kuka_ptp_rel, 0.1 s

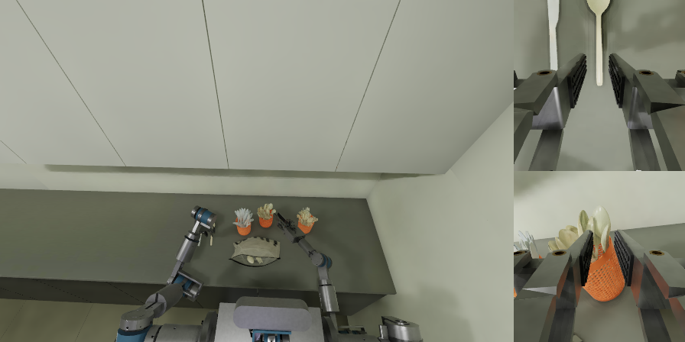R joints 110 -97 -92 -76 44 36 -30, 644 -58 142, 81 50 -29, 39 -84 -37, 23. L joints -119 -93 112 -94 -4 114 -29, 540 341 71, 17 3 -98, 10 -100 -2, 24. Camera -41 18 1283, 67 4 -74, 5 -100 -1

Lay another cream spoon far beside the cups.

R: PTP_REL {A1 0.23, A2 0.11, A3 0.06, A4 0.14, A5 -0.22, A6 0.16, A7 0.06}
R: GRIP(22.2)
L: GRIP(26.3)
